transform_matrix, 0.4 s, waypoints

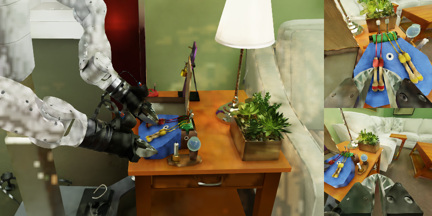R 479 -281 151, 77 36 -53, 42 -91 0, 7. L 471 31 67, 72 -3 -69, -10 -99 -7, 21. Camera 527 -976 681, -2 87 -49, 100 3 0
right matrix: 0.482 0.418 0.770 0.479 0.219 -0.908 0.357 -0.281 0.849 -0.003 -0.529 0.151; gripper: 0.007
left matrix: 0.688 -0.102 0.719 0.471 -0.119 -0.993 -0.028 0.031 0.716 -0.066 -0.695 0.067; gripper: 0.021

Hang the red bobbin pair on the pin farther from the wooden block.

right matrix: 0.483 0.419 0.769 0.479 0.217 -0.908 0.358 -0.281 0.848 -0.005 -0.529 0.151
left matrix: 0.688 -0.105 0.718 0.470 -0.120 -0.992 -0.030 0.030 0.715 -0.065 -0.696 0.065; gripper: 0.032
